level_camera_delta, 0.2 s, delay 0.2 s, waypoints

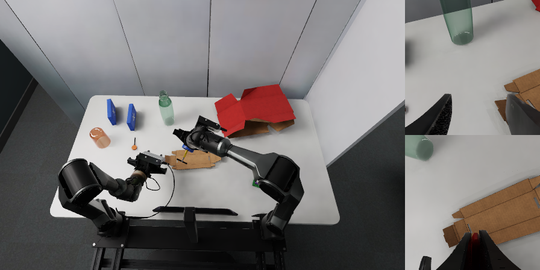R -43 797 447, -16 89 43, 89 32 -32, 5. L -207 879 424, 22 46 86, 96 4 -27, 48. Camera 978, 0 86 51, 100 0 0

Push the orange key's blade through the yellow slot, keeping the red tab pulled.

R488479518510489506495 L460520508493488501501
